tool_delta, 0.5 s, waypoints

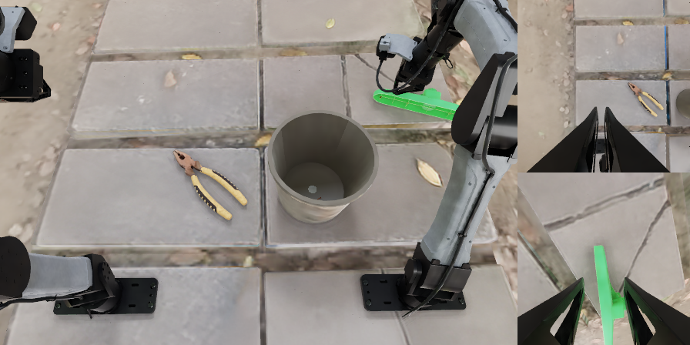R 351 602 567, -14 97 18, 39 -11 91, 55. L -349 412 363, 1 89 45, 100 -1 0, 13. Camera 712, 1 89 46, 100 -1 0

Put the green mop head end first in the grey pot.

R464501501511504495501 L500500500500500500499
